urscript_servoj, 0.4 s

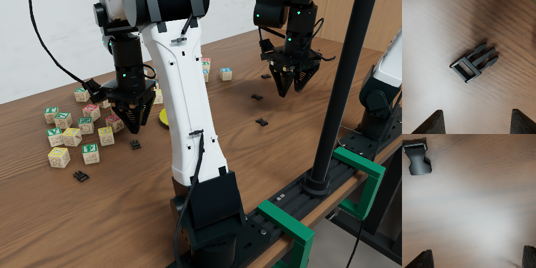R joints 23 75 50 -65 -1 33, 184 -172 99, -2 0 -100, -19 -98 0, 50. L joints -16 116 86 -64 0 -47, 347 157 57, -8 2 -100, 53 -84 -6, 38. Camera -212 458 456, 62 -54 -56, -65 -76 0
servoj([0.3978, 1.3137, 0.8746, -1.1341, -0.0203, 0.5680]) # right
rq_move(119) # right
servoj([-0.2798, 2.0200, 1.4966, -1.1235, -0.0027, -0.8265]) # left
rq_move(152) # left

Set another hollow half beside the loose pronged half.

servoj([0.4185, 1.3557, 0.9081, -1.1223, -0.0214, 0.5812]) # right
rq_move(155) # right
servoj([-0.0952, 1.8710, 1.3639, -1.0648, -0.0132, -0.4448]) # left
rq_move(156) # left
